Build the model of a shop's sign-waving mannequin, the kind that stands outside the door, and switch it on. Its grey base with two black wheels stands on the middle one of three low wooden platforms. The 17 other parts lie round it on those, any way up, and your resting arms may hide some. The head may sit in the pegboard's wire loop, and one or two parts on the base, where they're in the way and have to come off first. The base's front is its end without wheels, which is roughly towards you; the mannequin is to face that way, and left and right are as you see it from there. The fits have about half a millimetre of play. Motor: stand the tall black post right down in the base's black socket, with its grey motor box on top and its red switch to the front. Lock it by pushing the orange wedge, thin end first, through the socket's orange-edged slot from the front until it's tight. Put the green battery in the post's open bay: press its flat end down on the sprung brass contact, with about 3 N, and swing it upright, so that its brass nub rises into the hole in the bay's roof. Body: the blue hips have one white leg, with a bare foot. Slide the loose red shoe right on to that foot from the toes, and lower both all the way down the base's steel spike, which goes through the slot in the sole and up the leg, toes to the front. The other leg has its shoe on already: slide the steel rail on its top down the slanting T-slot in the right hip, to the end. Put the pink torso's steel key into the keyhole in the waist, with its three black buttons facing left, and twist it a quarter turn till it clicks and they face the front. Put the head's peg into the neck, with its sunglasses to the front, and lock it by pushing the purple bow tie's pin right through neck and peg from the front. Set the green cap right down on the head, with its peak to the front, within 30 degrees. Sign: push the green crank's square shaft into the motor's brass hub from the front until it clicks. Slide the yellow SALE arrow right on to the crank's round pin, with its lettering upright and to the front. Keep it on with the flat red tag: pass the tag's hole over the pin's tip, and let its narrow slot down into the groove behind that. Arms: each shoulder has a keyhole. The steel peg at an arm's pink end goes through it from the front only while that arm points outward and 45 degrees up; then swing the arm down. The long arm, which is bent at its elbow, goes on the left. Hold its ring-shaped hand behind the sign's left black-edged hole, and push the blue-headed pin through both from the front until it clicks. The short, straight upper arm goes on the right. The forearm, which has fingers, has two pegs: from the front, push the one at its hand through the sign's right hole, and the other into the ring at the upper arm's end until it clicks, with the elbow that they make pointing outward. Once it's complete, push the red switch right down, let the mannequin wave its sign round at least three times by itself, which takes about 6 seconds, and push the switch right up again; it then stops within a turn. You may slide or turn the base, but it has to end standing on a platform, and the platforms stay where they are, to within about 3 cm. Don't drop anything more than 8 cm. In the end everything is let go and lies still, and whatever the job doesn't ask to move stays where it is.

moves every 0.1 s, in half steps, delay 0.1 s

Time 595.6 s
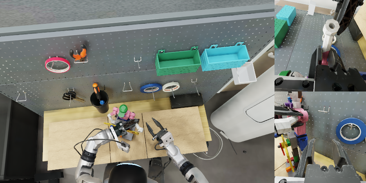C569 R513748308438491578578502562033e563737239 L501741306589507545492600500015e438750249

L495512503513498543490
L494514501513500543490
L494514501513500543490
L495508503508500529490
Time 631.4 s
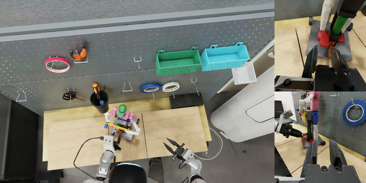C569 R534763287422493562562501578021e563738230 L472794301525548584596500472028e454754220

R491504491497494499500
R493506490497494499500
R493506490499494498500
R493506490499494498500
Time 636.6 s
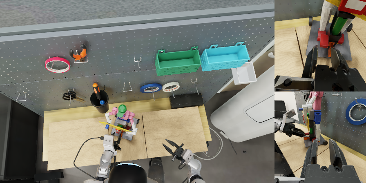C569 R533764285420494560560502580021e563738230 L472794302525547584596500472028e454754220

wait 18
L500498504
L501496511
L500498509500500500472
L497500504500500500472
L500502500500500500483
L500502500500500500483
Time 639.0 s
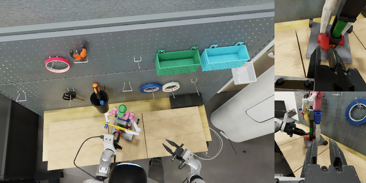C569 R533764285420494560560502580021e563738230 L472793303525547585596500472017e454755221

L500502500500500500483
L500496500
L500488500
L500482500
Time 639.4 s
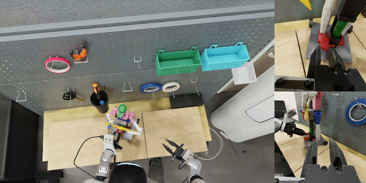C569 R533764285420494560560502580021e563738230 L472793303525547584596500472017e454755221

L500478500
L500486500
L500492500
L500494500500500500514
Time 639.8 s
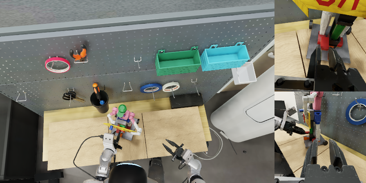C569 R533764285420494560560502580021e563738230 L472791303525548584596500472017e454754220

L500494500500500500512
L500494500502500499510
hold
hold
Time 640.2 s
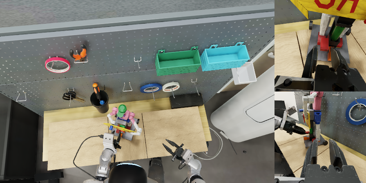C569 R533764285420494560560502580021e563738230 L473790303525547585596500472028e454754220

hold
L494500483
L490498472
L493494479
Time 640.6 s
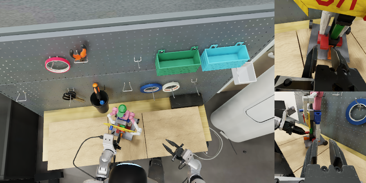C569 R533764285420494560560502580021e563738230 L472791300524549584596500472028e454754218

L496488484
L496492484
L495492482
L494494485
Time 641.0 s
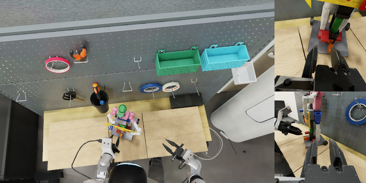C569 R533764285420494560560502580021e563738230 L471791297525548584596500472028e454752215

L495492487
L494494485
L496494484
L496494488
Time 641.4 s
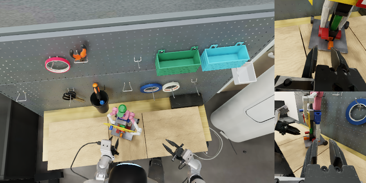C569 R533764285420494560560502580021e563738230 L470790294525547585596500472028e453751212

L499494494
L500496500
hold
hold
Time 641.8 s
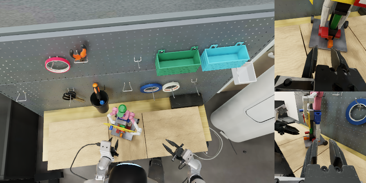C569 R533764285420494560560502580021e563738230 L470789294525547585596500472028e453751212

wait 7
L506502515
L510506528
L510510528
L507514523
L506512520
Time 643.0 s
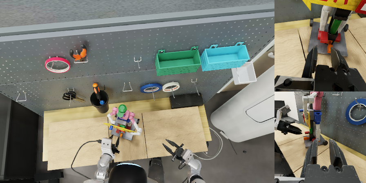C569 R533764285420494560560502580021e563738230 L471790298526546585596500471028e453753215

L506510520
L503510514
L503508514
L503508514
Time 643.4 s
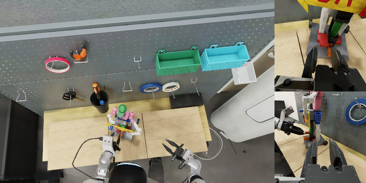C569 R533764285420494560560502580021e563738230 L472791301526547585596500471028e454754218

L503506514
L503506510498498501472
L500504504498498501472
L501502502497500499483
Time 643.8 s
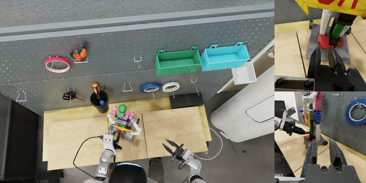C569 R533764285420494560560502580021e563738230 L472791303525547585596500472017e454754220

L501502502498500501483
L501502502498500501483
L501500502
L501496502
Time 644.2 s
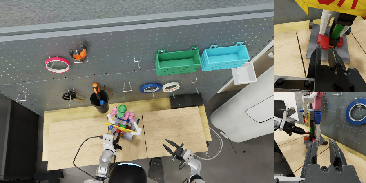C569 R533764285420494560560502580021e563738230 L472791303525547585596500472017e454754220

L501496502
L501496502
hold
hold
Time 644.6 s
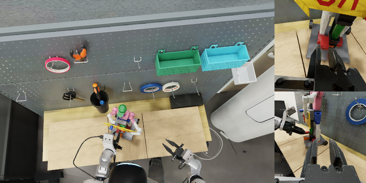C569 R533764285420494560560502580021e563738230 L472791303525548584596499472017e454754220

hold
hold
hold
hold
hold
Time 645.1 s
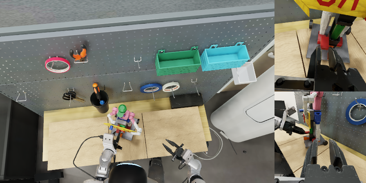C569 R533764285420494560560502580021e563738230 L472791303525548584596499472017e454754220

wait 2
L501500502500500500514
L501500502500500500512
L497498490500500500510
L492498480
L488498463
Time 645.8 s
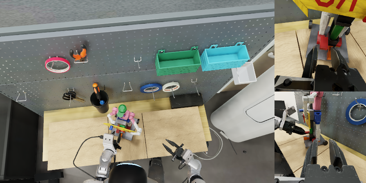C569 R533764285420494560560502580021e563738230 L472790301525548584596498472027e454754218

L488498459
L488498463
L490496472
L489498474
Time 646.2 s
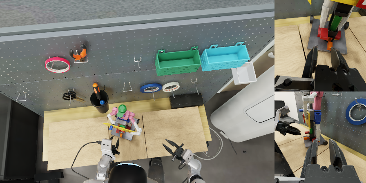C569 R533764285420494560560502580021e563738230 L471790295525547584596499472027e453751213

L491498478
L492500480
L493502481
L493502481
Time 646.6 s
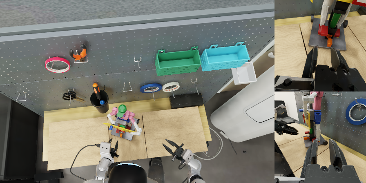C569 R533764285420494560560502580021e563738230 L469789292525547585596500472027e453750210

L493502481
L494502483
L495504487
L496504493
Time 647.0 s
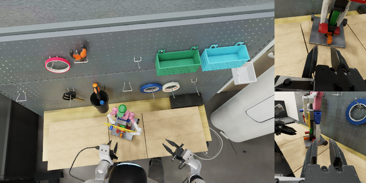C569 R533764285420494560560502580021e563738230 L469789290525547585596500472027e452749208

L497506495
L497506495
L497506495
L497506495
L497506495
L497506495
L497506495
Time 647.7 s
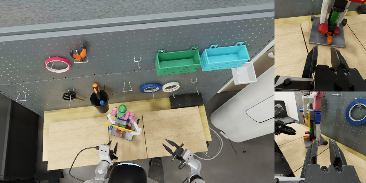C569 R533764285420494560560502580021e563738230 L469789290525547585596500472027e452749208

L497506495
L498504496
L498504496
L499504498
L497504499
L497504499
L497504499
L497504499
L497504499
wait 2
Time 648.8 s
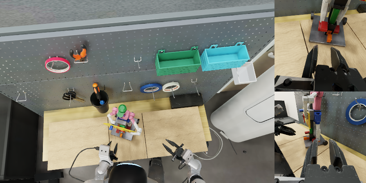C569 R533764285420494560560502580021e563738230 L469789289525548584596499472027e452748208

hold
hold
hold
hold
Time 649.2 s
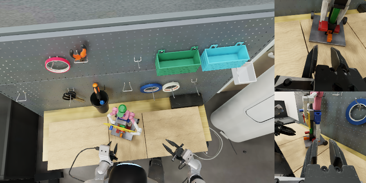C569 R533764285420494560560502580021e563738230 L469790289525548584596499472027e452748208

hold
hold
hold
hold
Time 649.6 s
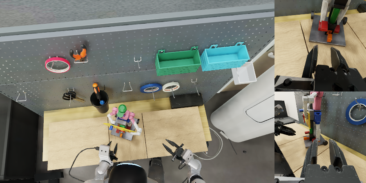C569 R533764285420494560560502580021e563738230 L469790289525548584596499472027e452748208

hold
hold
hold
hold
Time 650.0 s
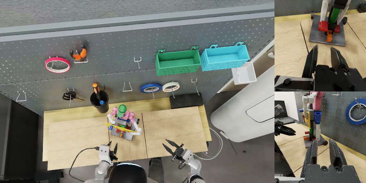C569 R533764285420494560560502580021e563738230 L469790289525548584596499472027e452748208

done
